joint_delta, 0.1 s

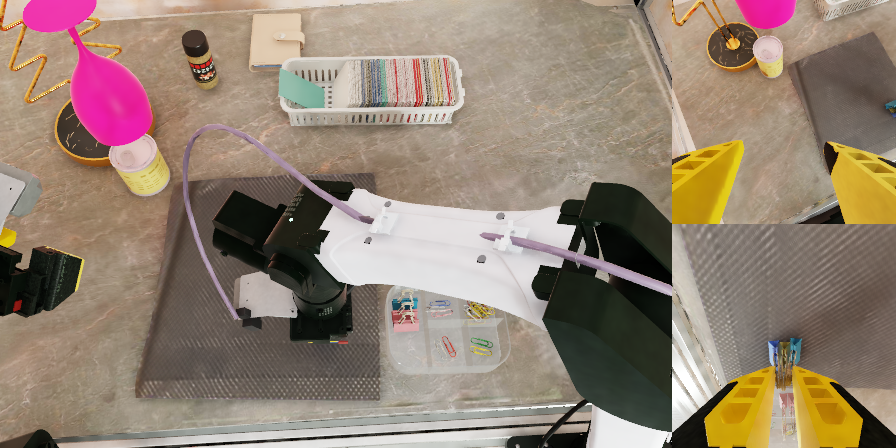R joints 59 111 79 -58 0 -29, 180 1 54, 0 0 -100, 100 -2 0, 16. L joints 18 55 48 -54 22 34, 235 304 166, 52 -25 -82, -42 -91 1, 80. Camera -21 -11 703, 45 -1 -89, -5 -100 -1

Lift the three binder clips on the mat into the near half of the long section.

R501485510476500501495 L500500500500500500501
